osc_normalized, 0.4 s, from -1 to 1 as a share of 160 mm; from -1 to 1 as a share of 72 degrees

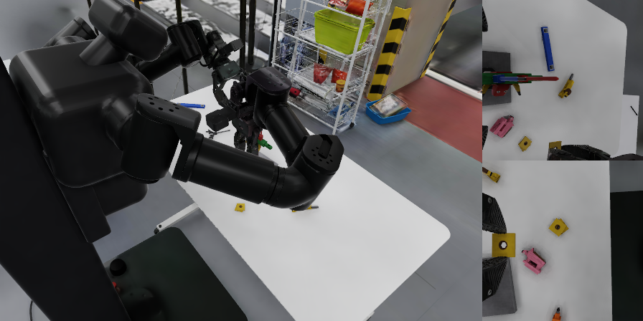R 339 -71 183, -2 1 -100, 1 100 1, 27. L 454 78 232, 8 -70 -71, -99 -11 0, 94. Camera -163 -689 924, 45 57 -69, 79 -61 1

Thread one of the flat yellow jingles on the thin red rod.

[0.421, 0.248, 0.503, -0.003, -0.006, 0.301, 1.00, 0.000, 0.000, 0.000, 0.000, 0.000, 0.000, -0.99]
